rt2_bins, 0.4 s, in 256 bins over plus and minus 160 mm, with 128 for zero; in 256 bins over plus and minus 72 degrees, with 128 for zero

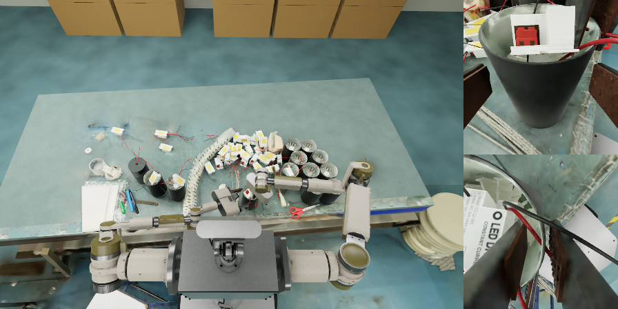R 388 -143 140, 1 -1 -100, -76 -65 0, 17. L 401 -80 128, 43 -78 -46, -88 -48 0, 83. Camera -140 0 1424, 53 -1 -85, 0 -100 1

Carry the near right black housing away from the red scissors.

0 128 129 140 128 128 128 204 125 135 132 129 129 128 0
